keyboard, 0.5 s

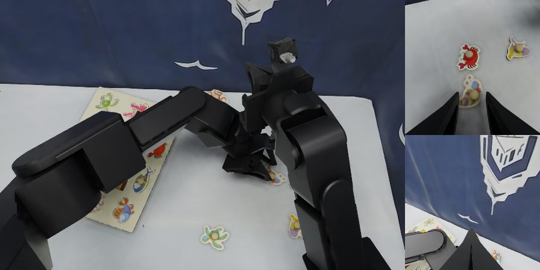R 73 459 359, -38 26 89, 92 0 39, 0. L 137 715 301, 67 69 -27, -37 0 -93, 34. Camera 747, 0 88 47, 100 0 0

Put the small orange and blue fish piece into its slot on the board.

L> d2 f2 s1
